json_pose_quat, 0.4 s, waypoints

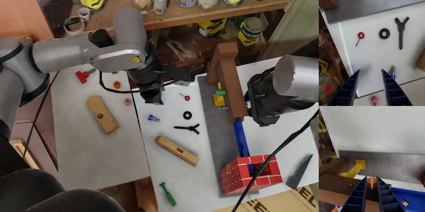R 520 7 130, 14 22 -96, -63 -73 -26, 19. L 410 220 59, 17 -20 -97, -77 -64 0, 45. Camera 152 -21 775, 29 28 -91, 69 -72 0
{"right": {"position": [0.520, 0.007, 0.130], "rotation": [0.130, -0.931, 0.341, -0.029], "gripper": 0.019}, "left": {"position": [0.410, 0.220, 0.059], "rotation": [0.055, 0.897, -0.423, 0.119], "gripper": 0.045}}

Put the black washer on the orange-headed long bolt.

{"right": {"position": [0.520, 0.007, 0.131], "gripper": 0.000}, "left": {"position": [0.415, 0.203, 0.075], "rotation": [0.051, 0.797, -0.593, 0.102], "gripper": 0.044}}
